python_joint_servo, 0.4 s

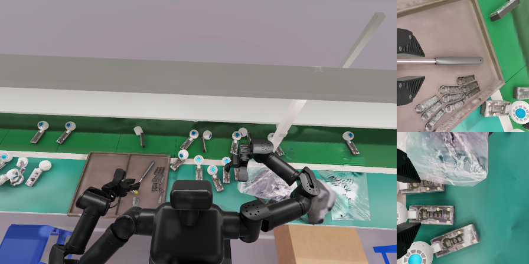R joints -65 -70 67 -115 13 -43 90, 363 -248 127, 9 0 -100, 2 100 0, 61. L joints 57 42 54 -150 49 61 -22, 286 331 83, 52 -29 -80, -47 -88 1, 30. Camera -179 -20 1342, 55 -1 -83, 2 -100 2
right.servo_j([-1.130, -1.220, 1.167, -2.006, 0.234, -0.756, 1.576])
right.gripper.move(0.061)
left.servo_j([0.997, 0.735, 0.950, -2.625, 0.862, 1.073, -0.382])
left.gripper.move(0.030)

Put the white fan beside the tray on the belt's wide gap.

right.gripper.move(0.062)
left.servo_j([0.441, 0.988, 0.609, -2.540, 1.460, 1.383, 0.208])
left.gripper.move(0.044)
